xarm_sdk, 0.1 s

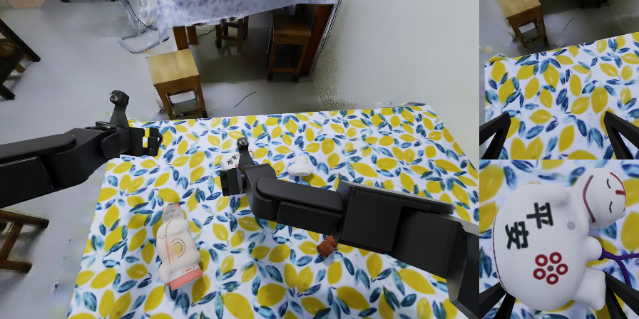R 477 20 54, 38 18 -91, 23 -97 -10, 87. L 552 287 165, 66 -10 -74, -14 -99 0, 99. Base. Camera 217 26 622, 50 0 -86, 1 -100 0
right.set_servo_cartesian([477.5, 20.5, 54.2, -173.9, -24.4, 10.9])
right.set_gripper_position(738)
left.set_servo_cartesian([551.6, 287.1, 164.7, 179.8, -42.2, -8.1])
left.set_gripper_position(840)
base.move(0.0, 0.0, 0.0)

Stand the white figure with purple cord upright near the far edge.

right.set_servo_cartesian([479.8, 19.8, 58.0, -173.8, -24.8, 10.9])
right.set_gripper_position(387)
left.set_servo_cartesian([551.7, 287.1, 164.6, 179.7, -42.2, -8.1])
left.set_gripper_position(839)
base.move(-0.1, -0.1, 0.0)
